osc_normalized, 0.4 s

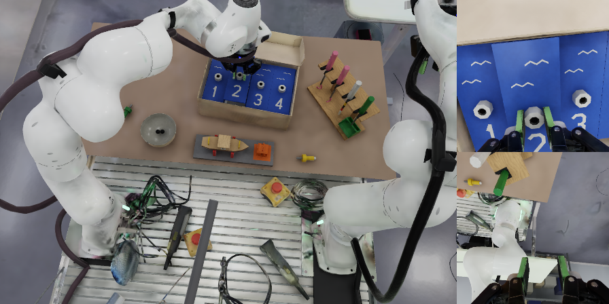R 345 -523 392, -47 -12 -87, 28 -96 -2, 41. L 446 -26 144, 0 0 -100, -12 -99 0, 25. Camera -248 -25 1162, 37 1 -93, 8 -100 1

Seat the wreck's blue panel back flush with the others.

[0.000, 0.000, 0.000, 0.000, 0.000, 0.000, 0.02, 0.002, -0.001, -0.065, -0.003, 0.000, 0.005, 1.00]
